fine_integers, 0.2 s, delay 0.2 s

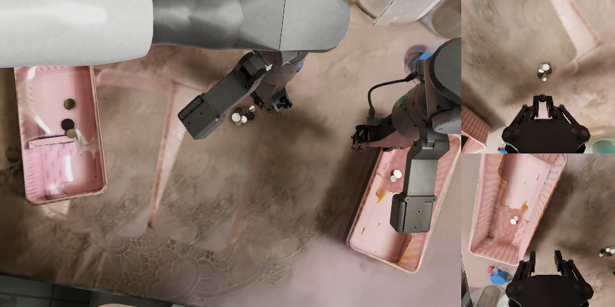R 350 -211 104, 0 0 -100, -18 98 0, 33. L 396 -37 83, 0 0 -100, 71 71 0, 13. Camera 145 25 847, 20 -4 -98, 16 -98 8
34960,-21096,10433,2805,-31256,-6,3286,39579,-3693,8252,-12001,-28997,52,1345

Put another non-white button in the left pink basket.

34991,-21106,10377,2769,-31259,14,3310,39608,-3644,8416,-11998,-29012,63,940
